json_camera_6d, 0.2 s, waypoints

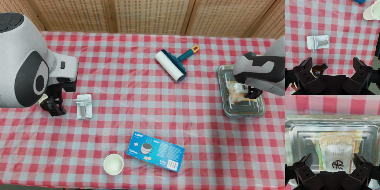R 443 -38 894, 0 35 94, 2 94 -35, 85. L -253 14 668, 0 45 89, 5 89 -45, 85. Camera 862, 1 -36 -93
{"right": {"position": [0.443, -0.038, 0.894], "rotation": [1.000, -0.015, 0.010, 0.018, 0.935, -0.353], "gripper": 0.085}, "left": {"position": [-0.253, 0.014, 0.668], "rotation": [0.999, -0.045, 0.024, 0.051, 0.890, -0.453], "gripper": 0.085}}

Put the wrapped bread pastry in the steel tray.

{"right": {"position": [0.440, -0.056, 0.830], "rotation": [1.000, -0.015, 0.013, 0.019, 0.930, -0.367], "gripper": 0.085}, "left": {"position": [-0.253, 0.014, 0.668], "rotation": [0.999, -0.044, 0.025, 0.051, 0.890, -0.453], "gripper": 0.085}}
